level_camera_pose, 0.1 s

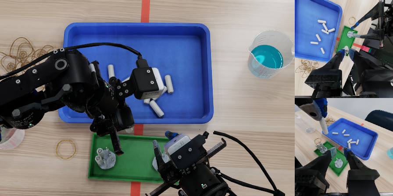R 27 768 179, -51 44 74, 82 -4 58, 21. L -35 711 198, 35 94 -5, 27 -15 -95, 12. Camera 900, 0 95 32, 100 0 0
R507692295449544574582496558021 L491678300535594495527485405012

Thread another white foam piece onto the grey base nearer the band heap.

R509690298448549570578495562020 L487679295534594500529489405008
